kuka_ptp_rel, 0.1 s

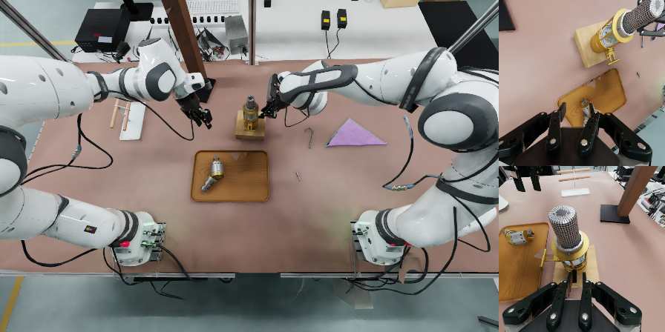R joints 18 29 23 -112 45 159 -87, 524 -46 132, 8 57 -82, 99 -12 1, 23. L joints -17 2 -14 -129 -21 127 10, 410 218 205, -20 -25 -95, -43 -85 31, 52. Camera -53 17 935, 35 1 -94, -1 -100 -1

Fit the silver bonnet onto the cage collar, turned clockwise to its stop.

R: PTP_REL {A1 0.38, A2 -0.94, A3 -0.73, A4 -0.56, A5 -0.21, A6 -0.58, A7 3.08}
R: GRIP(22.7)
L: PTP_REL {A1 0.09, A2 0.06, A3 -0.01, A4 0.04, A5 -0.16, A6 -0.07, A7 8.50}
